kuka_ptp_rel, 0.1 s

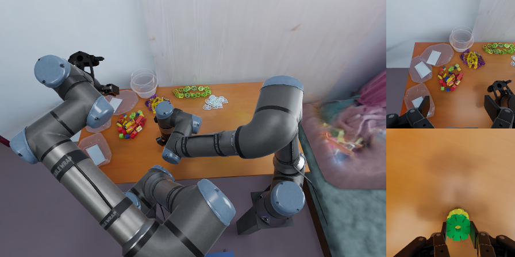R joints -25 -113 -109 -48 90 45, 353 147 43, 0 0 -100, 34 -94 0, 39. L joints -45 -53 -110 -86 70 41, 372 361 442, 49 1 -87, 0 -100 -1, 87. Camera -177 48 1079, 51 -2 -86, -6 -100 -2

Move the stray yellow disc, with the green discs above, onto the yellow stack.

R: PTP_REL {A1 0.00, A2 -0.15, A3 -0.11, A4 0.26, A5 0.00, A6 0.00}
R: GRIP(30.1)
